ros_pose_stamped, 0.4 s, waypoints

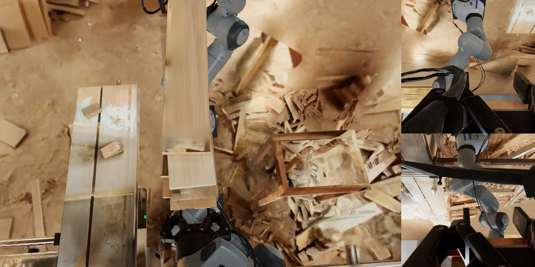R -22 -250 741, 0 68 -73, -100 -1 0, 56. L -23 271 743, 0 -69 -73, 100 0 1, 56. Camera -33 322 1355, -2 -35 -94, -100 7 0
right_pose: {position: {x: -0.0217, y: -0.2503, z: 0.7408}, orientation: {x: -0.660, y: 0.656, z: 0.259, w: 0.258}}
right_gripper: {position: 0.0560}
left_pose: {position: {x: -0.0227, y: 0.2709, z: 0.7429}, orientation: {x: 0.660, y: 0.654, z: -0.260, w: 0.263}}
left_gripper: {position: 0.0562}

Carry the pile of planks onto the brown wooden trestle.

right_pose: {position: {x: -0.0496, y: -0.2428, z: 0.7462}, orientation: {x: -0.657, y: 0.653, z: 0.268, w: 0.265}}
right_gripper: {position: 0.0562}
left_pose: {position: {x: -0.0507, y: 0.2597, z: 0.7461}, orientation: {x: 0.657, y: 0.655, z: -0.265, w: 0.264}}
